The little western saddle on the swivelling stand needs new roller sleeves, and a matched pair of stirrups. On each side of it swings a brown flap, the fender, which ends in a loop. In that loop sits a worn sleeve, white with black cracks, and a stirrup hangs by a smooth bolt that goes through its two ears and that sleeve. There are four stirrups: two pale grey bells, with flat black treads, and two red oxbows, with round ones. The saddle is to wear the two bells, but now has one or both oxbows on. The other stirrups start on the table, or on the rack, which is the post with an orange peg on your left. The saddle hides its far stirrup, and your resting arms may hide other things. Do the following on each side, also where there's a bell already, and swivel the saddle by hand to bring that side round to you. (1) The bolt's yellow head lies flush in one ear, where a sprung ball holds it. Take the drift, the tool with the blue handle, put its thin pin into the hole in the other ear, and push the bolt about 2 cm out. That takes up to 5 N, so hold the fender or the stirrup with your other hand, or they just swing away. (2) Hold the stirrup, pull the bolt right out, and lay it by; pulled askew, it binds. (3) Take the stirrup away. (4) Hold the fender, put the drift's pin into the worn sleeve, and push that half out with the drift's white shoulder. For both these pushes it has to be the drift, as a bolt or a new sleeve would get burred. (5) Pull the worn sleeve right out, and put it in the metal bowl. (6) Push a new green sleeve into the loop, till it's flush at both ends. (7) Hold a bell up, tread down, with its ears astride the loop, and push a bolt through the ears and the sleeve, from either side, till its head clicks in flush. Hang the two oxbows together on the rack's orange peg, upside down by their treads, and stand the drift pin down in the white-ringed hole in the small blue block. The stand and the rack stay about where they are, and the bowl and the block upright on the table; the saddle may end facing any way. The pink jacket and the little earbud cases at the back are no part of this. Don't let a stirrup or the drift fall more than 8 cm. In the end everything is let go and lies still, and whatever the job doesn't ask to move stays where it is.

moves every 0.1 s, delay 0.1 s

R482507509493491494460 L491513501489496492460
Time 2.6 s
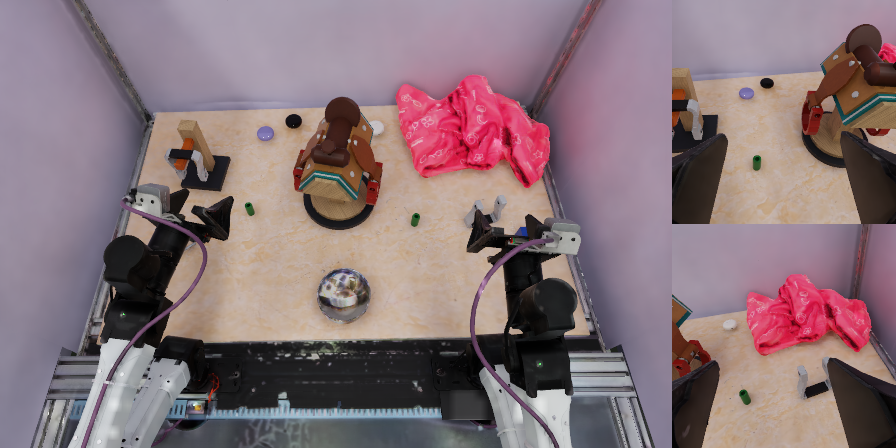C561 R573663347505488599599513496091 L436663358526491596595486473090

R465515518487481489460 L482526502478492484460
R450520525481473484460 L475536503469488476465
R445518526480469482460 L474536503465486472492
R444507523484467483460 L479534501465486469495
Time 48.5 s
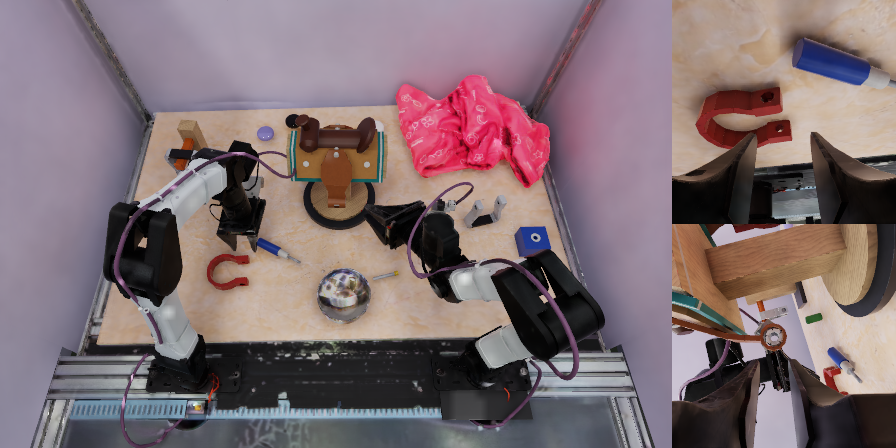C561 R514705373444522580500597474025 L443722360504600496600496502041

L522495504493444497500
L522496506492444497500
L522498507492445498500
L522501508491445498500
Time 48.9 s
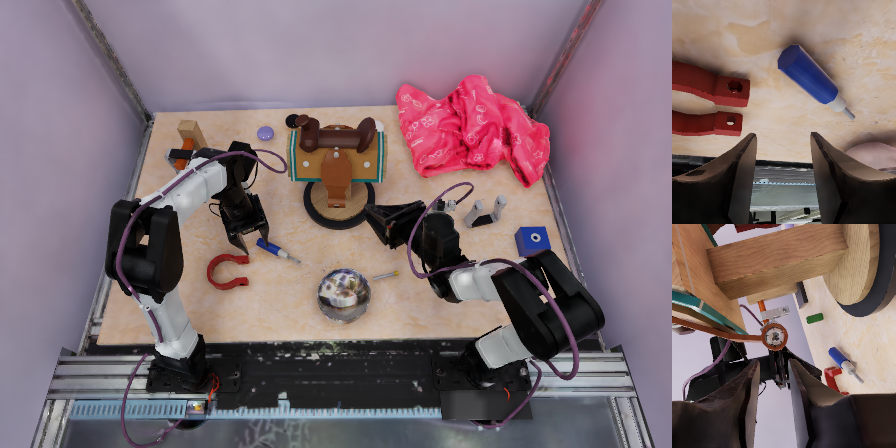C561 R514705373444521580500597474025 L448722361509599493590495543041

L521505507490445498500
L521509505489445498500
L514507503490458499500
L509502503493472500500
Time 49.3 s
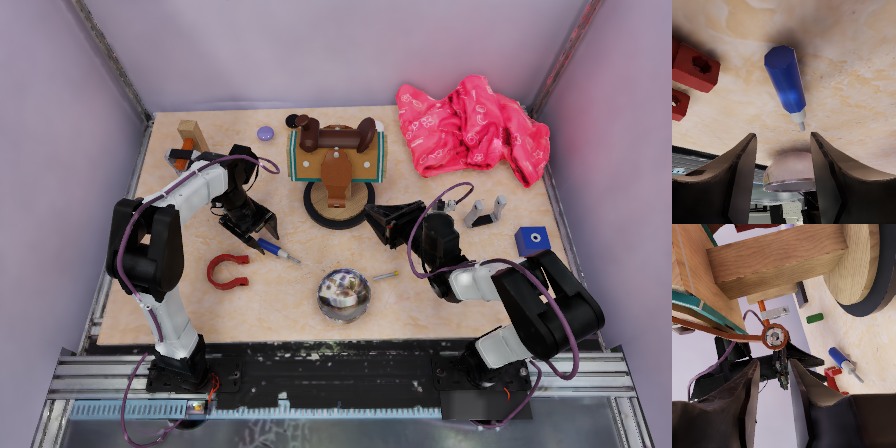C561 R514705373444521580500597474025 L454725363515599491561498579041

L505498503496484500500
L502497500497490501500
L501497499497494501500
L500498498497495501500
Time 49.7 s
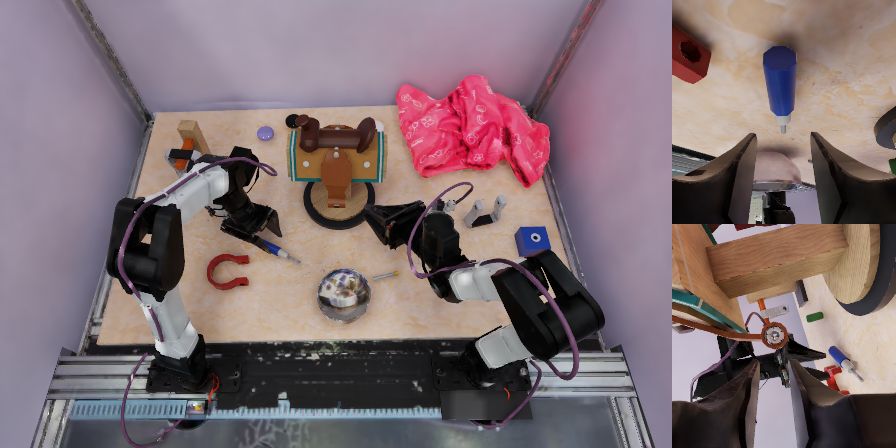C561 R514705373444521580500597474025 L456725365517598491548500588041

L499498497498497501500
L499498497
L499498498
L499498498
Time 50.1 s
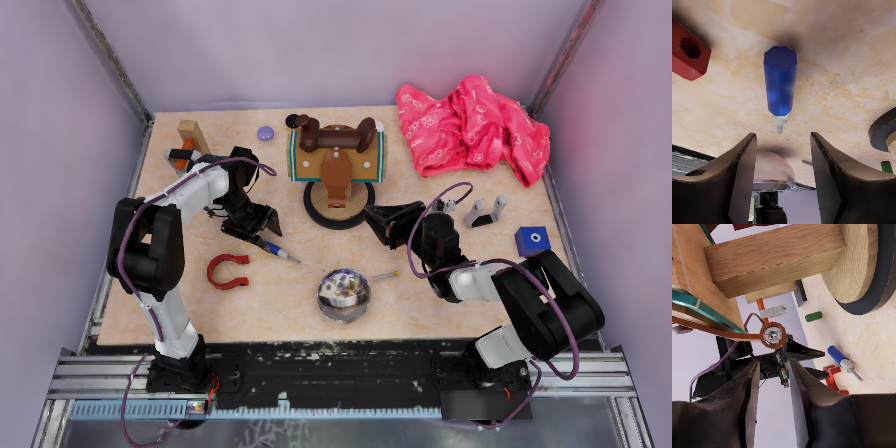C561 R514705373444522580500596473025 L456725365517598491544501590041

L499498498
L500498499
L500498500
L500498501
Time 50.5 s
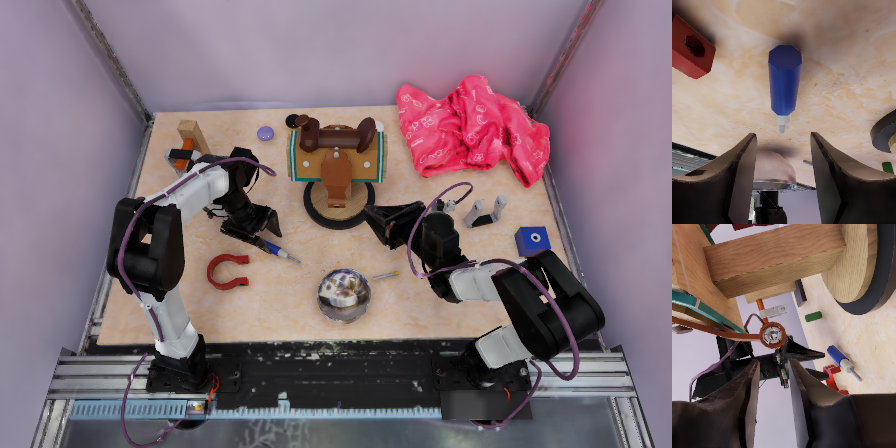C561 R514705373444522580500596473025 L456725364516598490544502590041

L500498502
L500498502
L500498502
L500498502
L500498502
L500499502
hold
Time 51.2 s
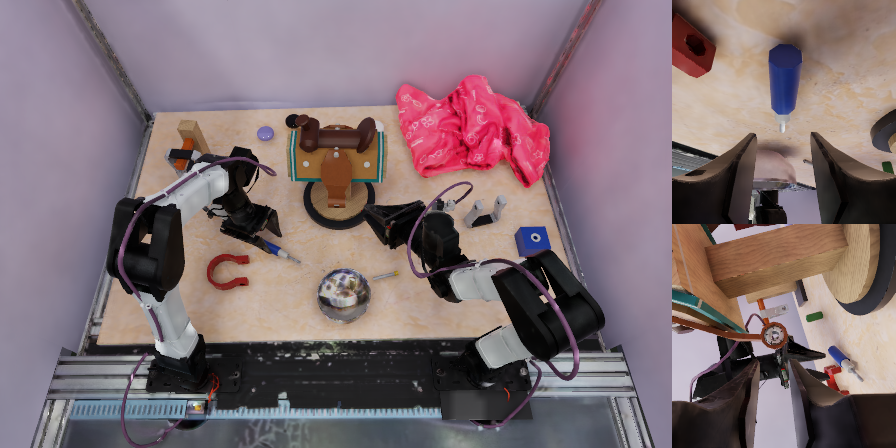C561 R514705373444522580500596474025 L456725364517598490544502590041

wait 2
R495501506 L500508499500502500500
R490503512 L501517498500504500500
R486505517 L501524498500504500500
R484511519 L500530496500504500500
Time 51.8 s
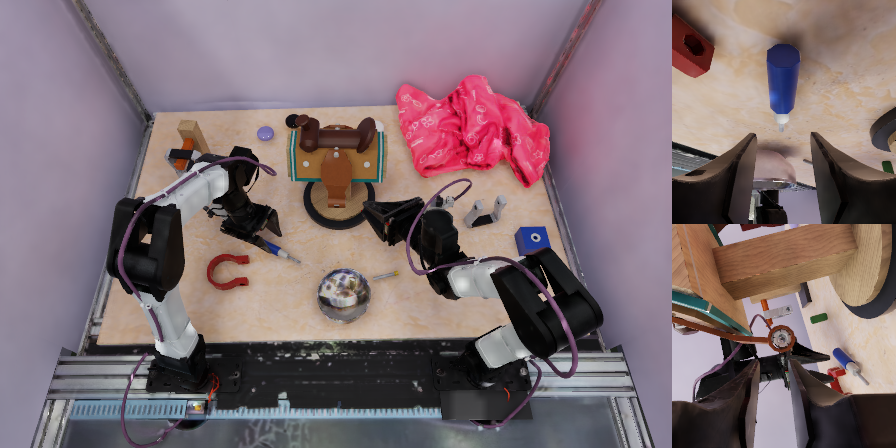C561 R513704376443521580499597475025 L456725365517598491545501589041

R483510516 L500534495499503500500
R484506516 L500534496
R486503511 L501526498
R488503507 L501519498
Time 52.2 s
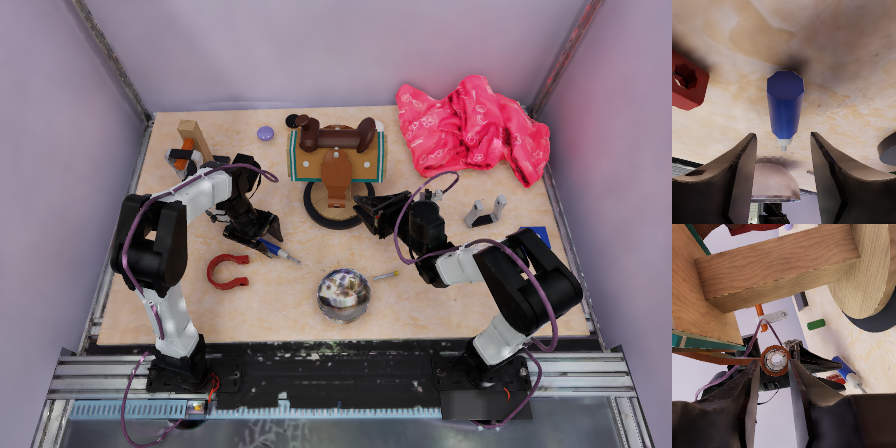C561 R507706381443522579501596473025 L456732364517598490546501589041

R493503503 L500513497
R496504502 L500512496
R499504502 L500512494
R499504502 L500511494
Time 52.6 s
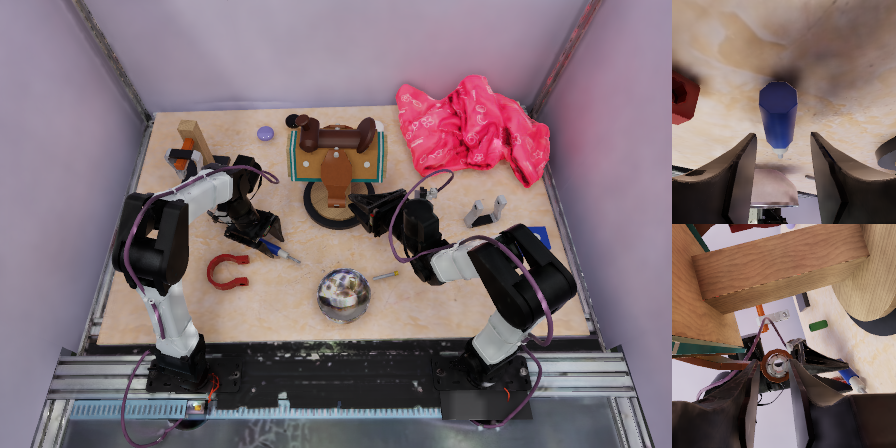C561 R505706381443522579501597474025 L456733365517598491546500589041

R499504502 L499510494
R498504502 L500506497
R499504501 L501503498
R499501501
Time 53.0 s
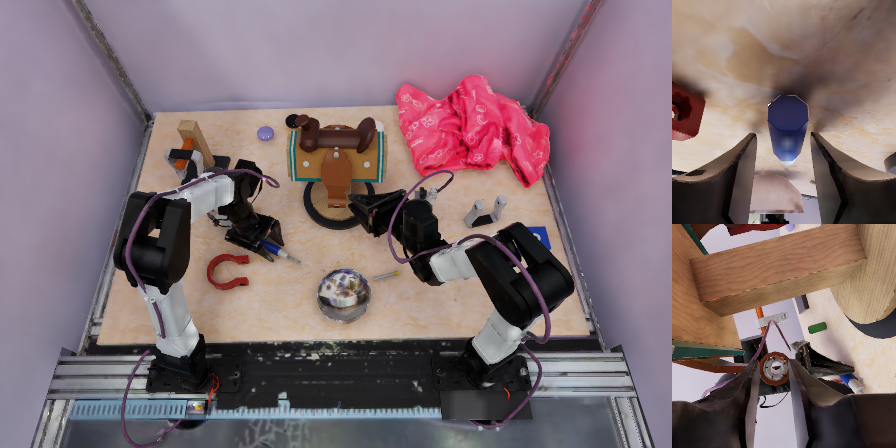C561 R505707381444523579501596473025 L456736364516598490547501588041

hold
hold
hold
hold
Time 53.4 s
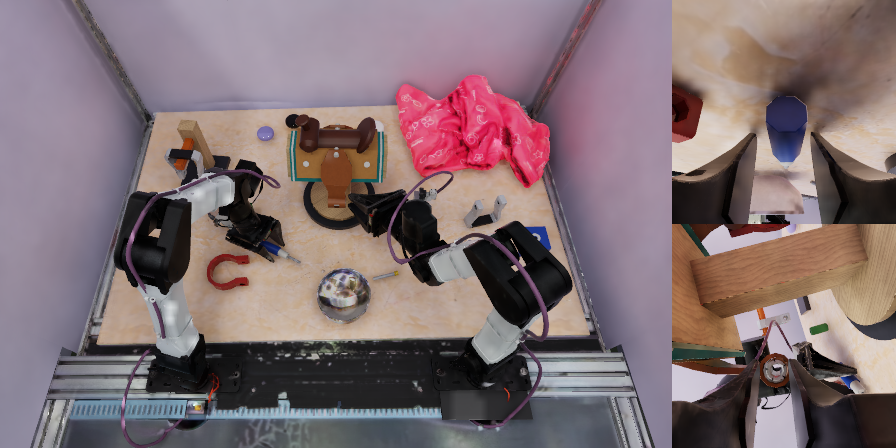C561 R505707382444521580500597474025 L456736364517598490547501588041

hold
hold
L500500500499500500468
L500500500500500500468
L500500500500500500477
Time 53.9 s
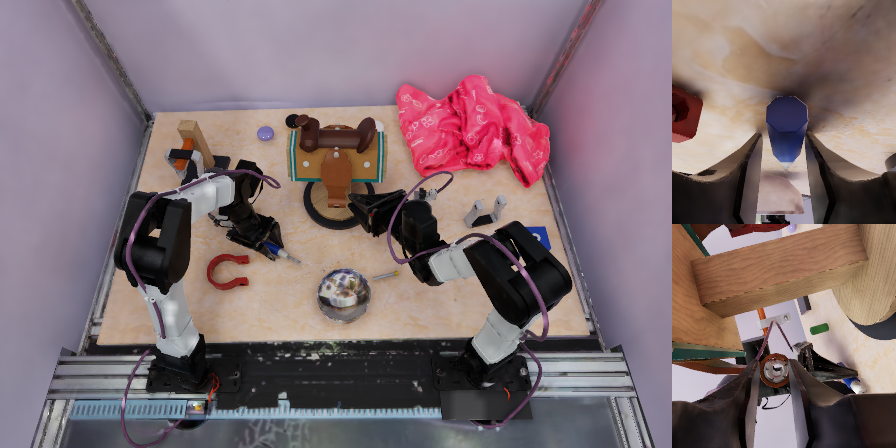C561 R505707382444521580500597474025 L456736364517598490547501588022

L500501500500500500488
L500501500500500500488
L500501500500500500488
L500498500
L500495500
L500492500
L500490500
L501471501504499500490
L501453501507499500490
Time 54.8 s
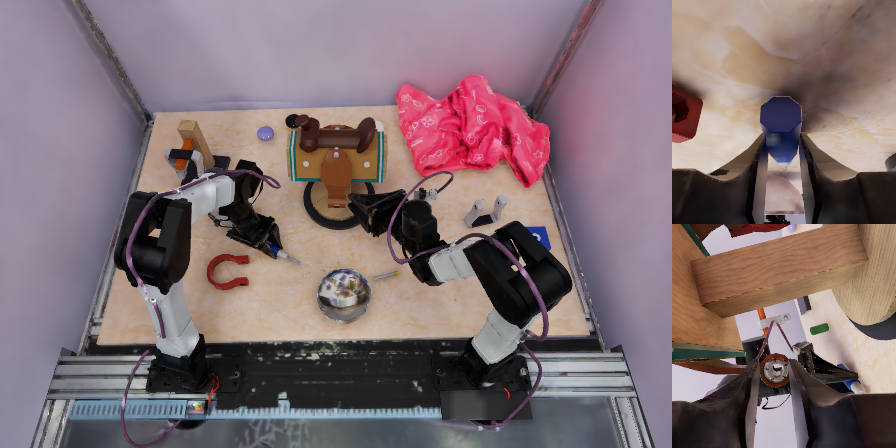C561 R505706382444521580500597474025 L456736363516598490547501588022

L502448502521496499490
L503450506536494498490
L502461507546490496490
L502471514550487494490
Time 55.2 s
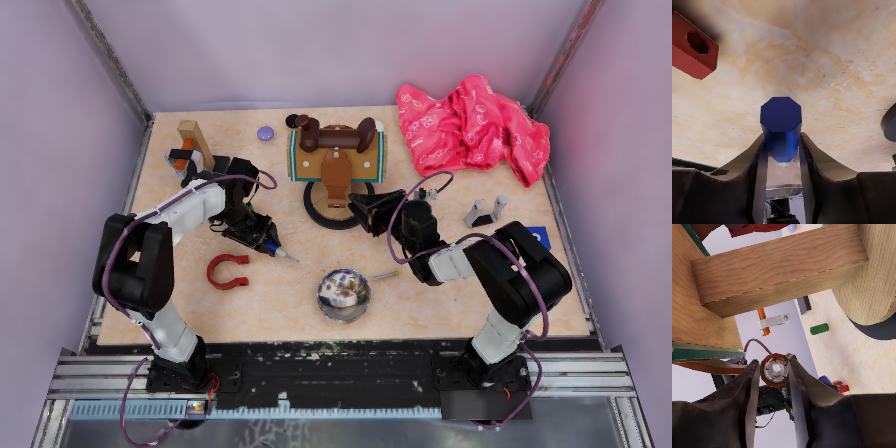C561 R505706382444521580500597474025 L457725359518598506548486587022

L504473529552484490490
L506468539554482487490
L508460547555481483490
L509452550557481479490
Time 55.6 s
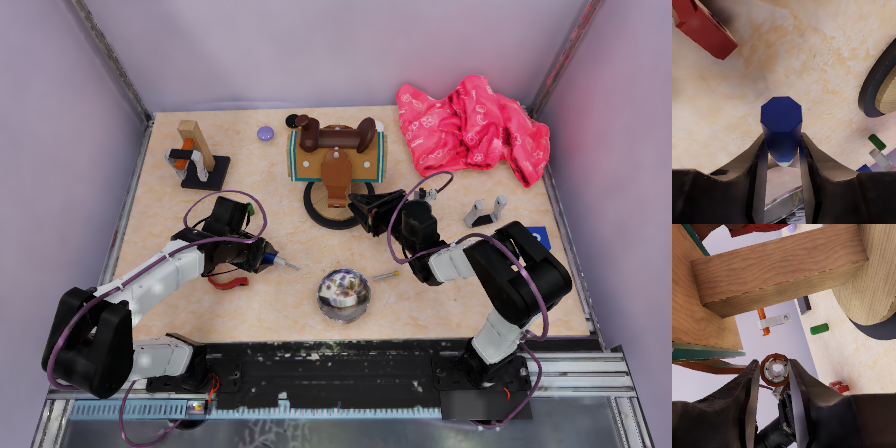C561 R505706382444521580500597474025 L456723355520587545539451578022

L509442560557481475490
L508433566557481472490
L514426572550483473490
L519424573544486475490
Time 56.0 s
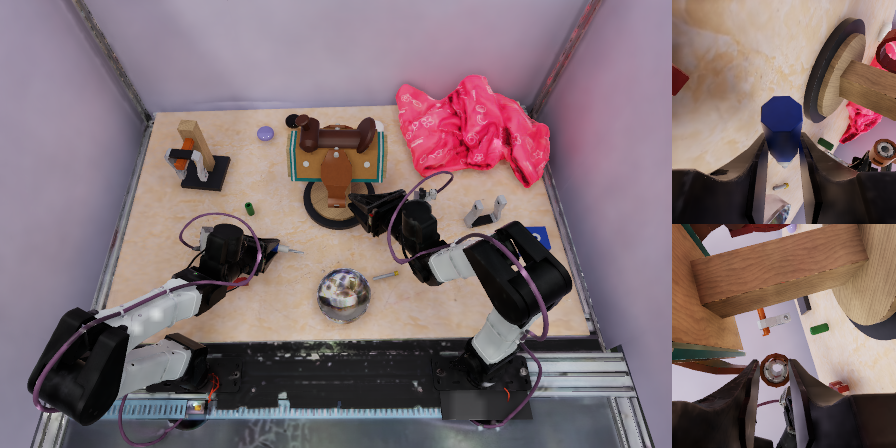C561 R505707382444521580500597474025 L458721365522557579519418554022

L526431558535490480490
L529437543528492484490
L523437532524494486490
L513443526520494488490
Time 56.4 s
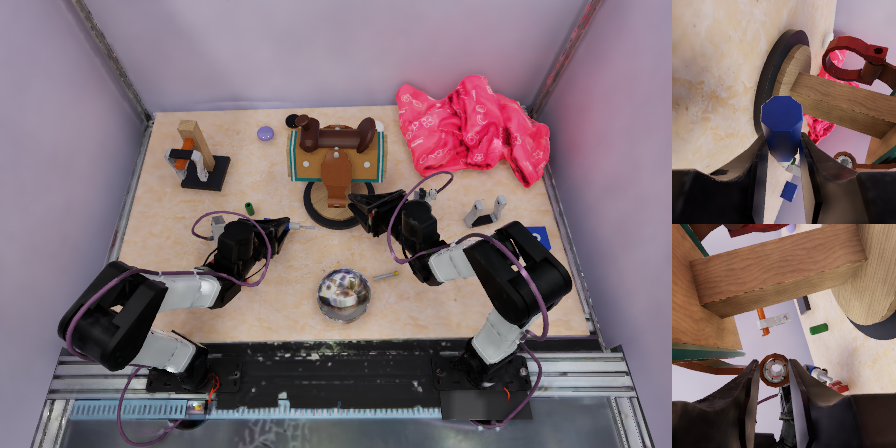C561 R505707382444522580500597474025 L466716375524540588510408539022

L501454521515493490490
L499461518513494491490
L500463517512495492490
L501463516512496492490
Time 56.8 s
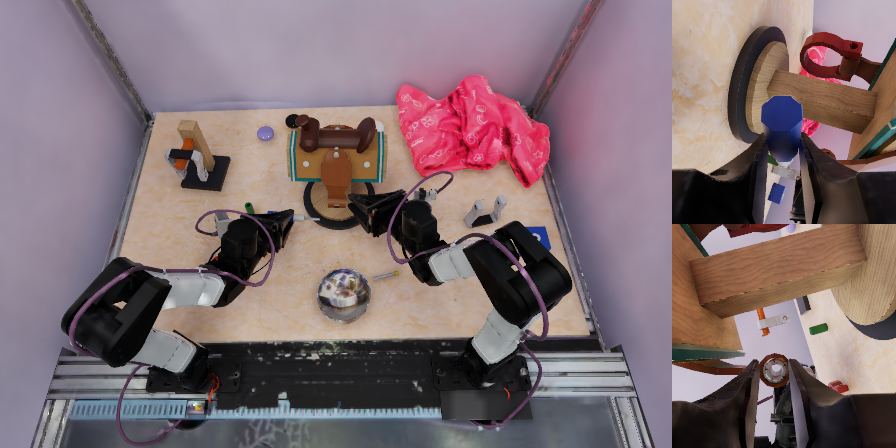C561 R505707382444522580500597474025 L466712377523536591507407535022

L501467514510496493490
L500474510508497494490
L499484506505498496490
L499491502503500498490
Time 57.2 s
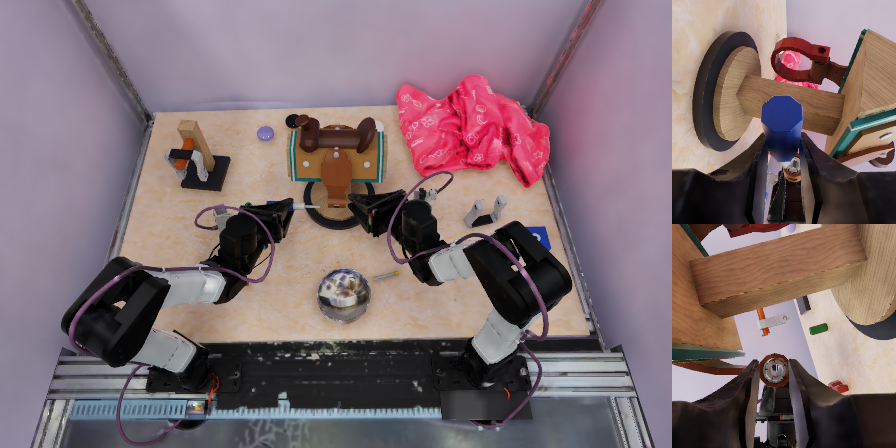C561 R505707382444522580500597474025 L467706380522528594501404528022

L500496500
L501498499
hold
hold
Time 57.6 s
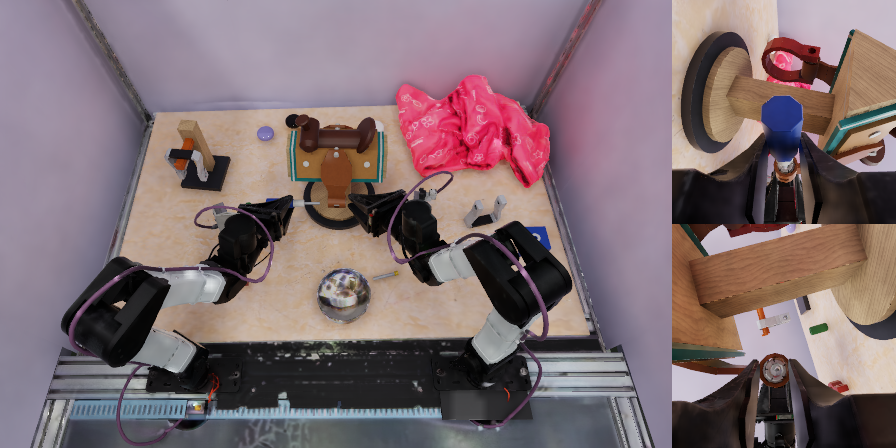C561 R505707382444522580500596474025 L467704380522526594500404526022

hold
L501502499
L501503499
L500503499
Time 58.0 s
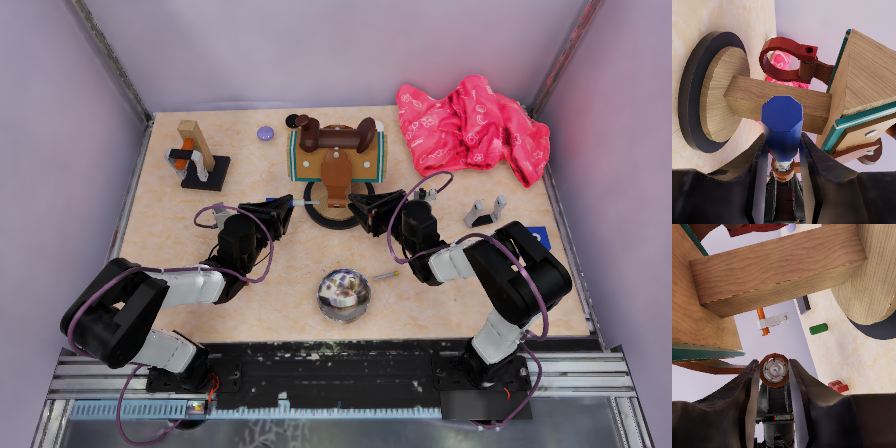C561 R505707382444522580500596474025 L467704380522525594500403526022

R499500499 L504503501
R497501499 L509504503
R498500499 L512504504499501502490
L515506505
L513508503498501502490
L508509501498500503490
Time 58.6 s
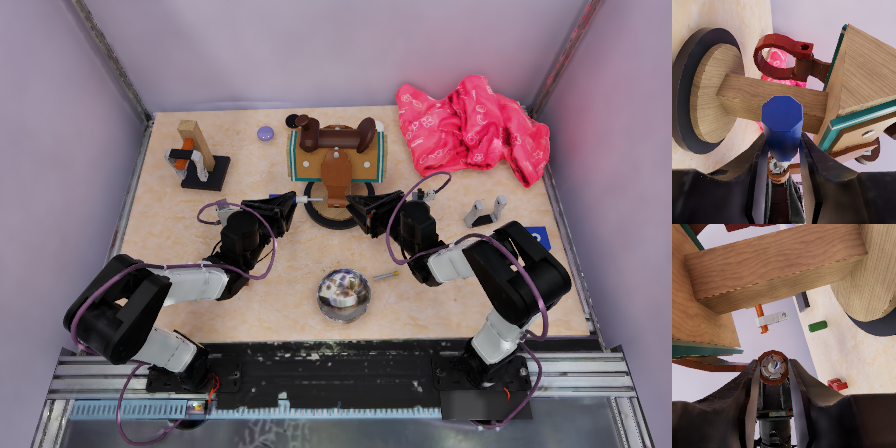C561 R504707381443522579500596474025 L469702382523524594499403525022

L503509500498499502490
L502508500
L502508500
L502508500
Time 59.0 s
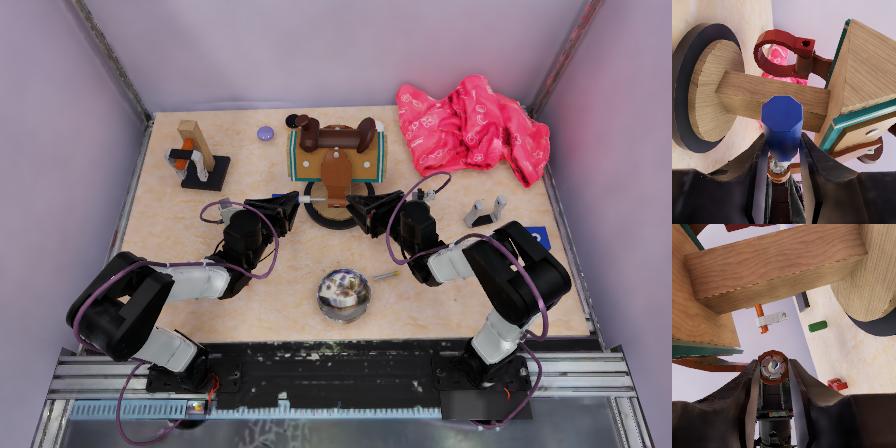C561 R504707381443522579500596474025 L470703382523524594500403525022

L502508500
L501506500
L499503500
hold
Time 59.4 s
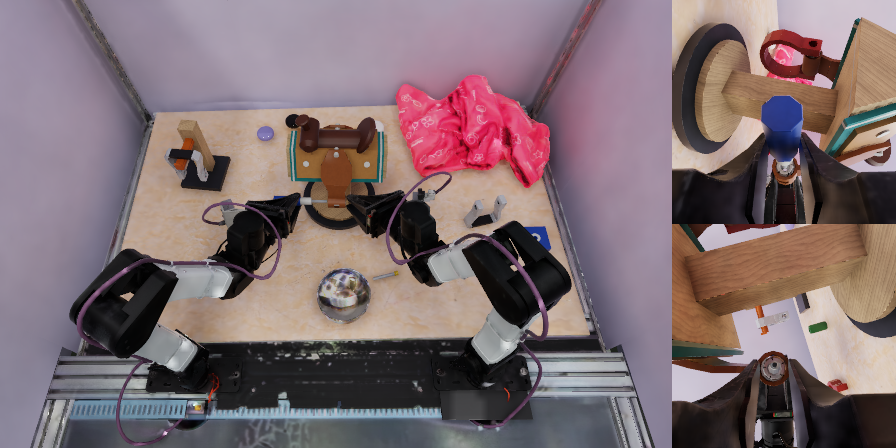C561 R504707381444522580500596474025 L471705382522526594501404526022

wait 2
L505501499
L509501499
L513501498
L514502498
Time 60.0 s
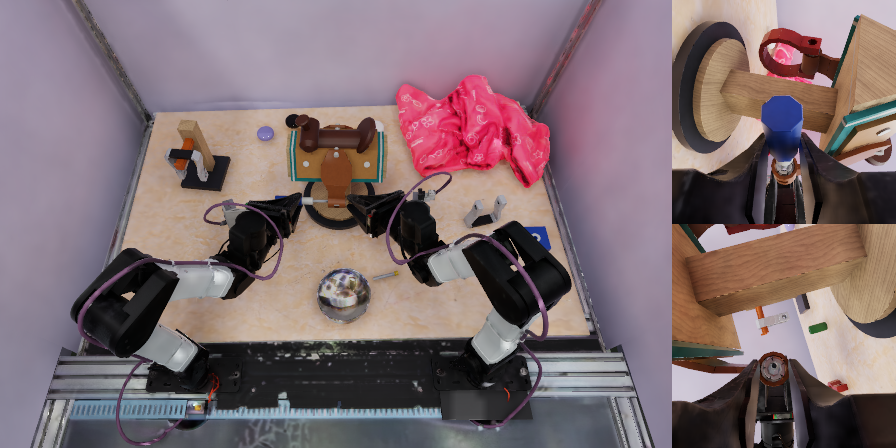C561 R504707381444522580500596474025 L472704382523526594501403526022

L513503498
L513503499
L513503499
L513504498
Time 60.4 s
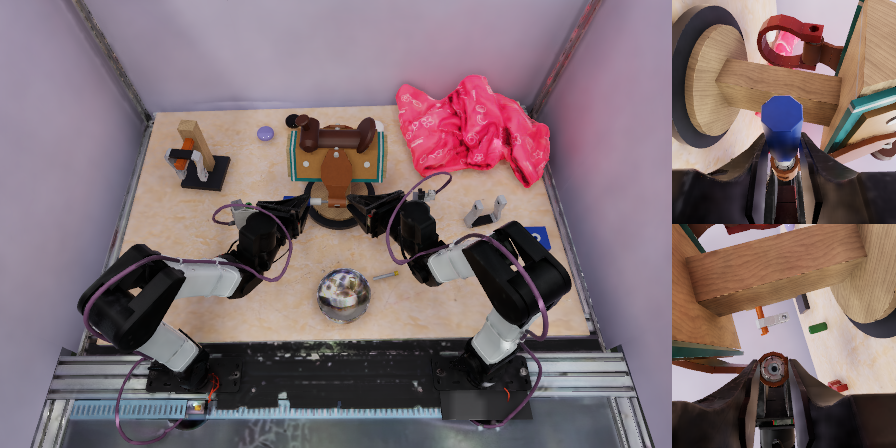C561 R504707381444522580500596474025 L478704381523525594502403526022

L508503499
L503503499
R498500500 L504503499
R497500500 L507503498
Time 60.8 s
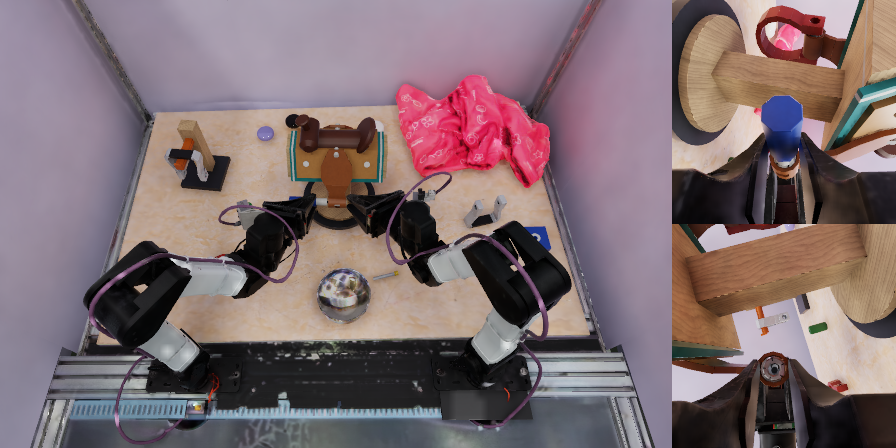C561 R504707381444522580500596474025 L480704381522525594502403526022

R497500500 L510503498
R497500500 L512503498
R496500499 L513503498
R495500498 L515503497
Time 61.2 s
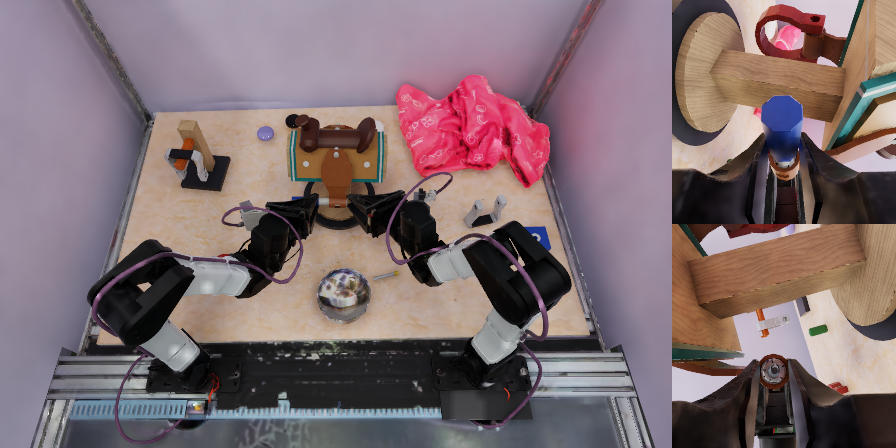C561 R505707382445522581500597474025 L482704381520525595501403525022

R496500498 L516504496
R496500498 L516504496
R497500498 L512504496
R497500498 L508504496
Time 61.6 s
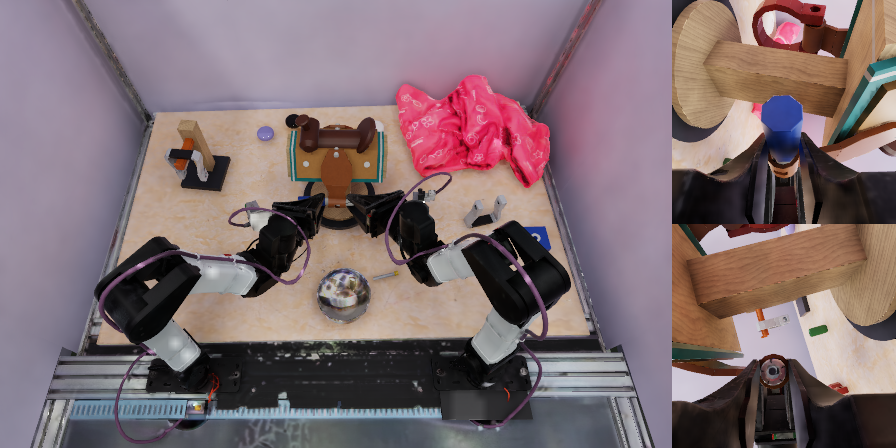C561 R504707382445522580500597474025 L485704381521525595501403525022

R499500499 L503503498
L503503498
L503503498
L504503498
L504503498
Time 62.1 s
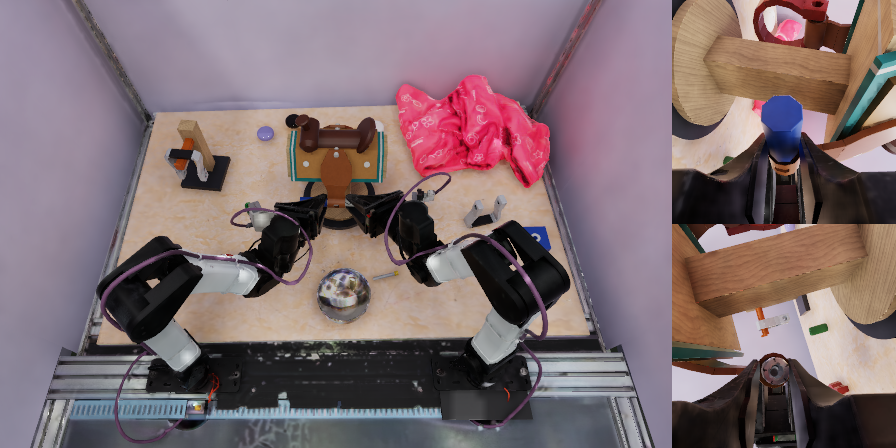C561 R504707382445522580500596474025 L486704381521525595501403526022

L503503498
L503503498
L503502498
L503502498
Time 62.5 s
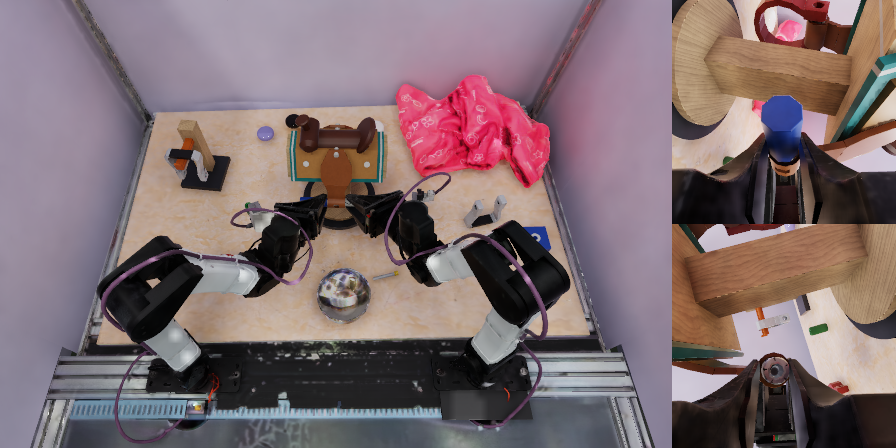C561 R504707382444522580500596474025 L486705381520526594500403526022

L502502498
L502502498
L502502498
L502501498
L502501498
L502501498
L502501498
L502501498
L502501499
L502501499
L502501499
L502501499
L502501499
L502501499
L502501499
L502501499
R500500501 L500501500
R501501502500499501500 L499501502500502501490
R501501502 L497501503
R500501502 L496501504500503501490
R500500501500500500485 L496501504
R500500501500500500485 L496501504
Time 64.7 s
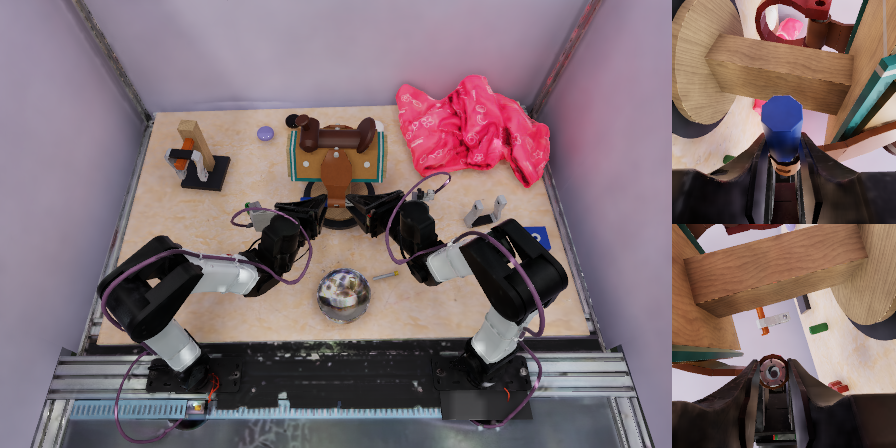C561 R504708382444521580500596474022 L486705381522526594500404527022

R500499501500500500489 L496500503
R500500501500500500492 L496500503
R500500501500500500492 L496500503
R500500501500500500492 L496500503
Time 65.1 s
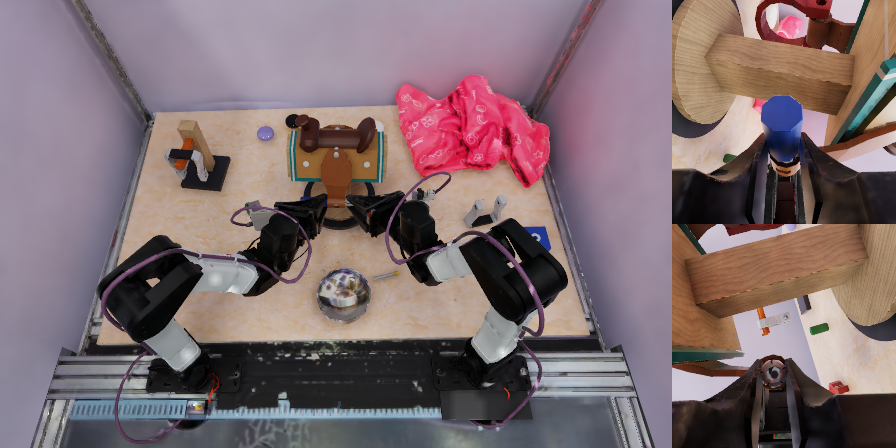C561 R504707382444521580499597474019 L486705381523526594500404527022

L496500503
L496500503
L496500503
L495500503
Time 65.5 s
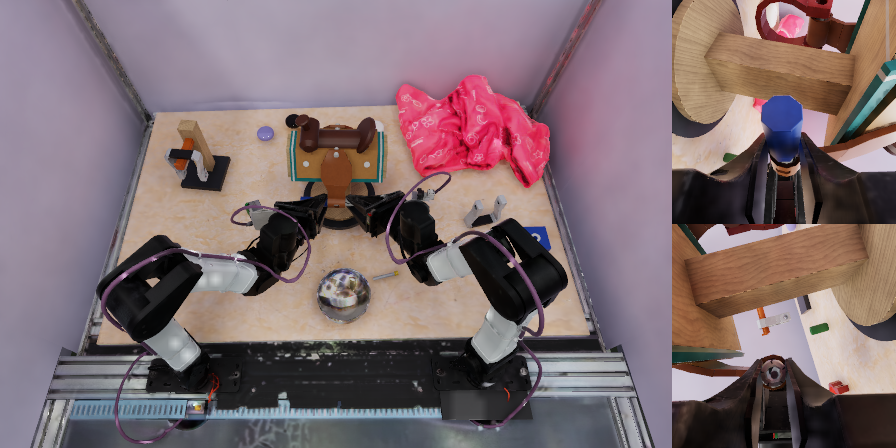C561 R504707382443521580499597474019 L486705381523526594500404527022

L491500503
L487500503
L484500503
L480500503
L476501502501498502490
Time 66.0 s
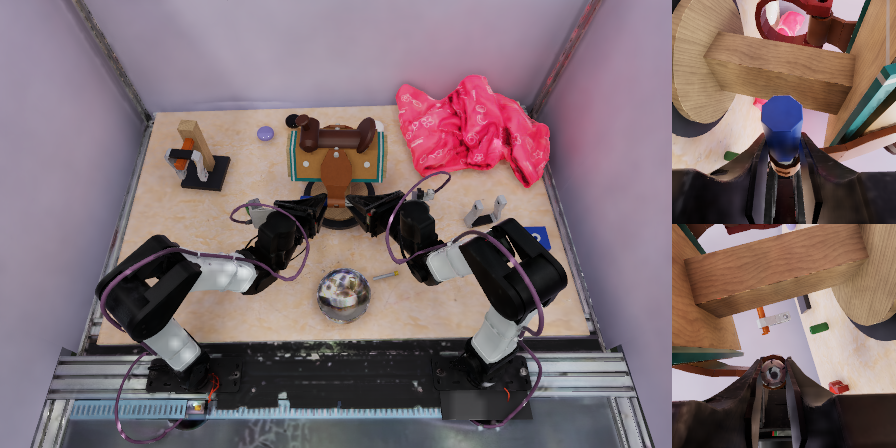C561 R504707382443521579499597474019 L486705382526526593501404527022

L474501501501497502490
R502500500 L471501501501496502490
R503500500 L469501501501495503490
R503501500 L473501501501495503490
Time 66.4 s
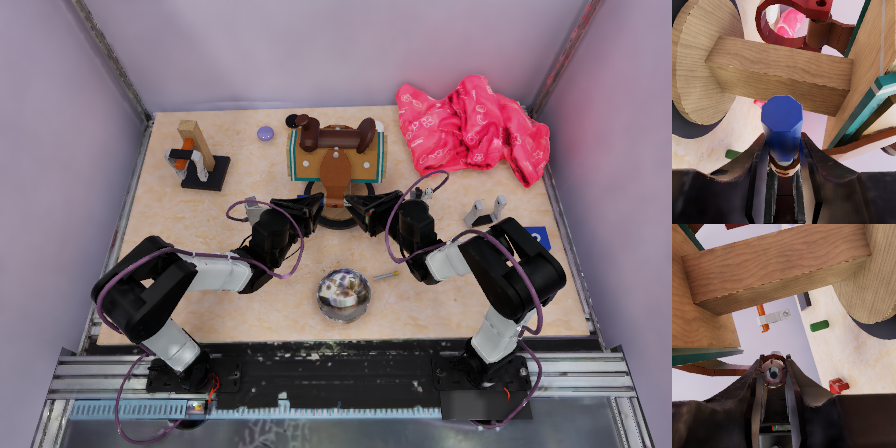C561 R503707382442521579499597474019 L483705382528527592502404527022

R503500500 L477501500501495502490
R503501500 L480501500501495502490
R503501500 L480501500501495502490
R503500500 L480501500501495502490
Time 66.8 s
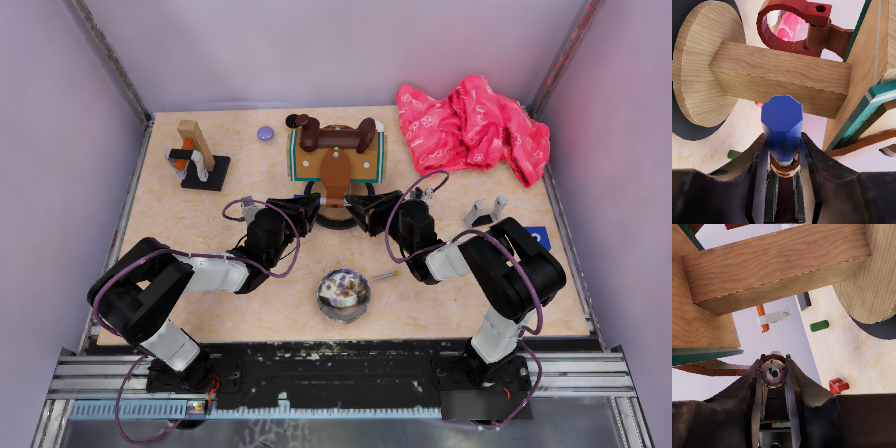C561 R503707382442521579499597474019 L482705382528527592502404527022

R503501500 L481501500501494502490
R503501500 L484501500501495502490
R503500500 L489501501501496502490
R503501500 L492501503501496502490
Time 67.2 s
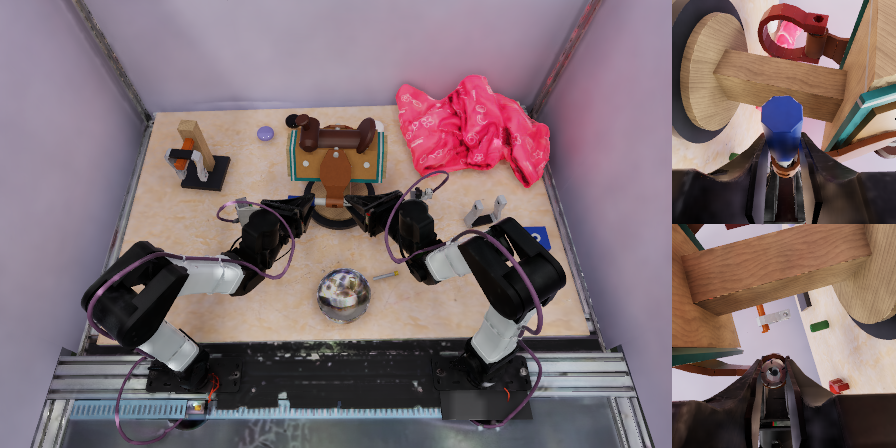C561 R503707382442521579499597474019 L479705382526526593502404527022

R503501500 L495501502501497501490
R503501500 L496502502
R502500500 L497501502
L498501502
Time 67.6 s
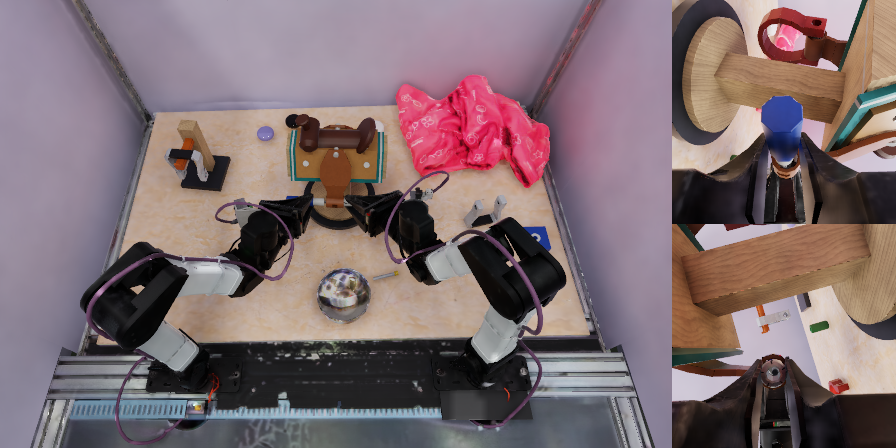C561 R503707382442521579499597474019 L478705382525526593502403526022

L499501502
L499501502
L499501502
hold
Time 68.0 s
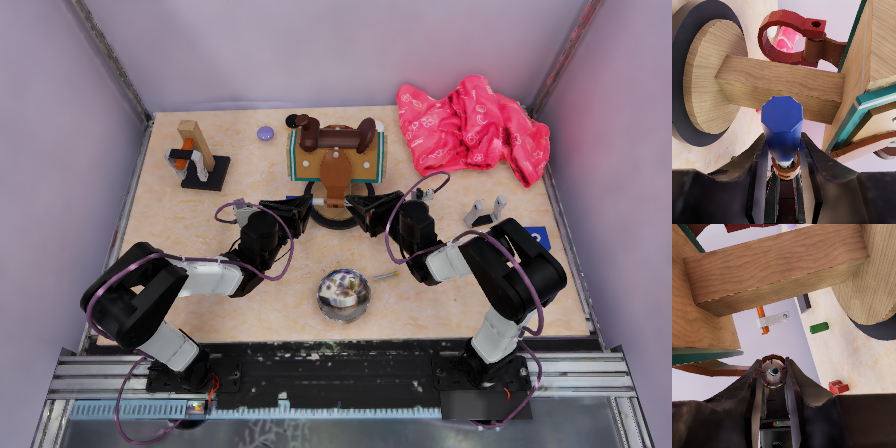C561 R504707382443521579499597474019 L478705382524526594503403526022

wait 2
L493501501
L485501502
L478501502
L477496502
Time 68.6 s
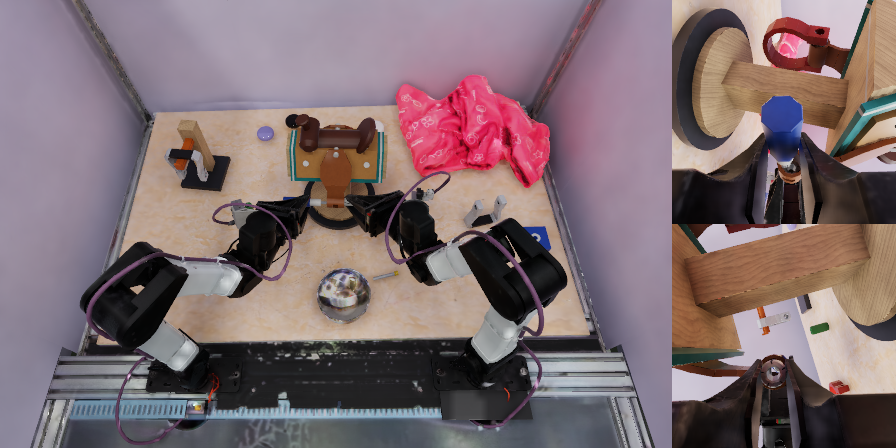C561 R504707382443521580499597474019 L474706382523526594502404527022

L477496500
L476496501
L484496500
L492495499
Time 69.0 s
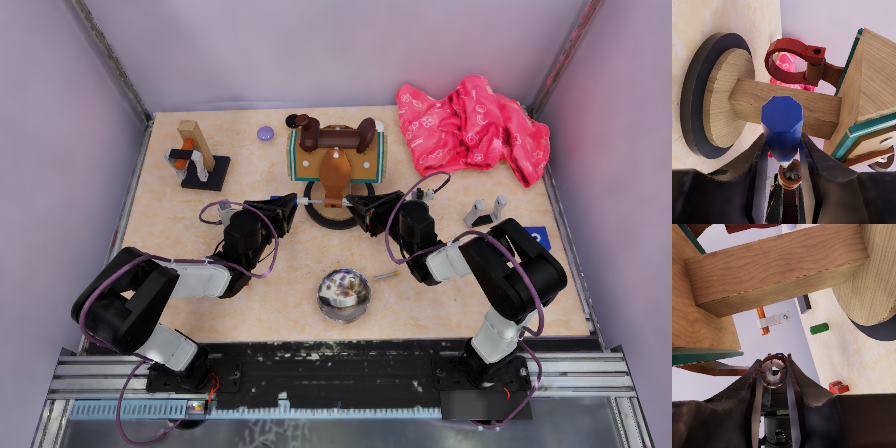C561 R504707382443521580499597474019 L467707383521527594502404527022

L495490486495510510490
L489488474489517520490
L483489465483522528490
L485494461479526533490
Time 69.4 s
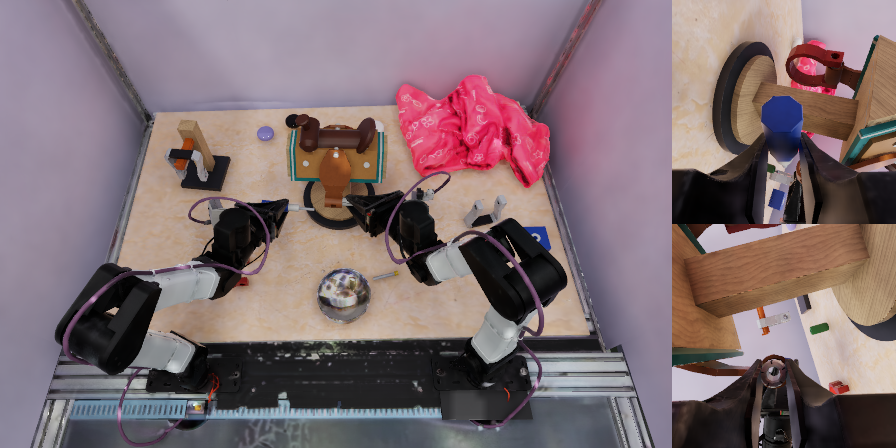C561 R504707382443521580499597474019 L462706380522536591515407533022

L491510456473530535490
L492525448469533537490
L492529443467534536490
L493525442468535534490
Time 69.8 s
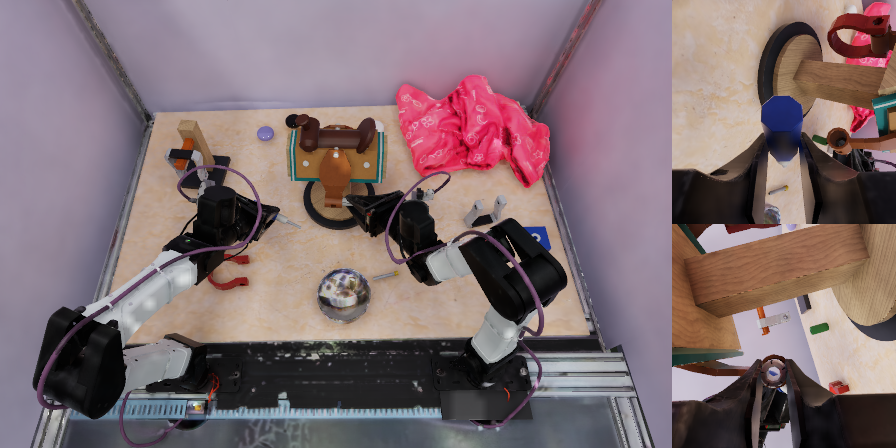C561 R504707382443521580499597474019 L458705371525561575552426542022

L496522443469536531490
L498521442469537529490
L503521440468538526490
L507518440468539524490
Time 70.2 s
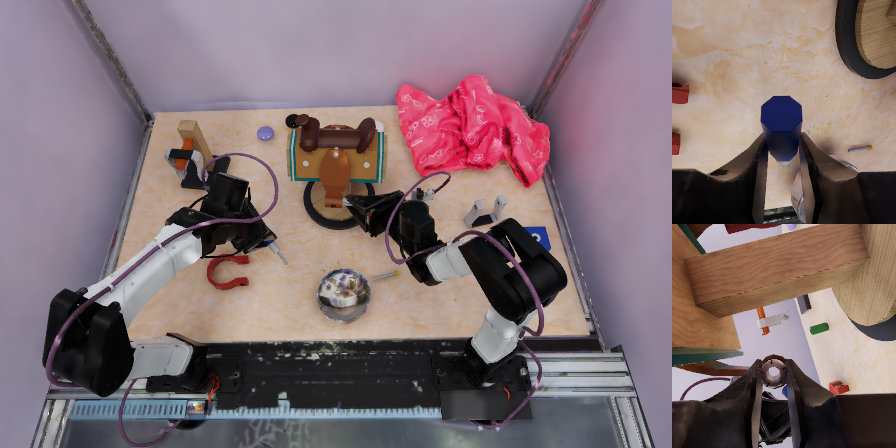C561 R504707382443521580499597474019 L456713359520587546584461538022

L510518441467538521490
L512517442467537519490
L515518442466536517490
L519519443465535515490
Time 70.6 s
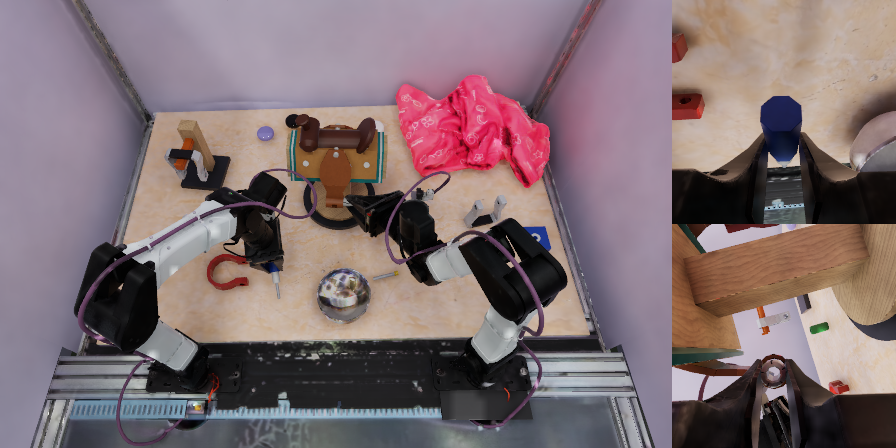C561 R504707382443521580499597474019 L461722345508599511599491510022

L515520455472525510490
L510520467480516506490
L503518480488507502490
L502518488493502500490
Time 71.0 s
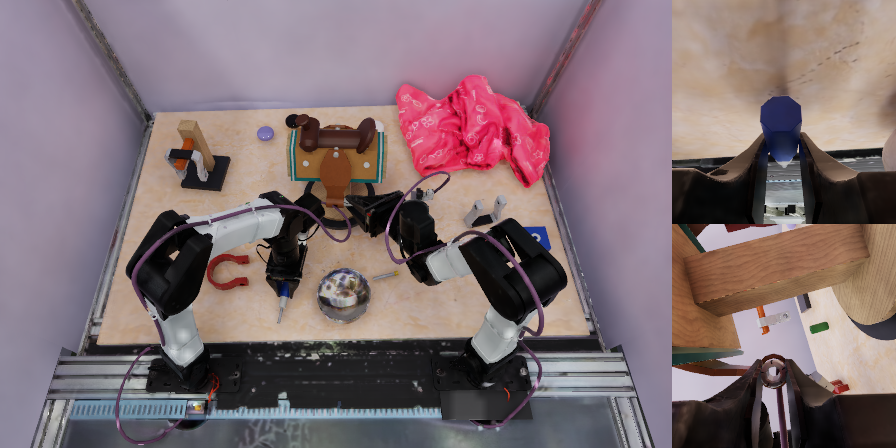C561 R504707382443521579499597474019 L466732335495599486599503484022

L502513490495500499490
L502507490495500499490
L503500492496499498490
L503499492496499498490
